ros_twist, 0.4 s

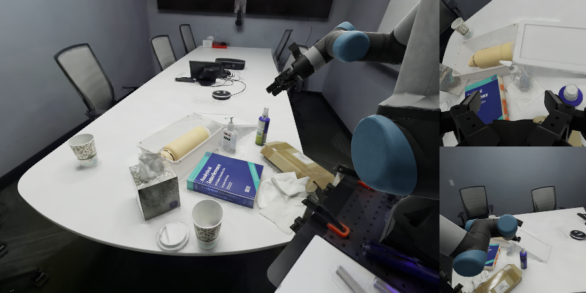R 538 -206 288, 54 46 -71, 23 -89 -40, 85. Camera 143 480 548, 57 -60 -56, -70 -71 4

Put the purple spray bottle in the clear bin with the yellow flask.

twist: {linear: {x: -0.020, y: -0.110, z: -0.097}, angular: {x: -0.26, y: -0.65, z: 0.10}}
gripper: {position: 0.085}
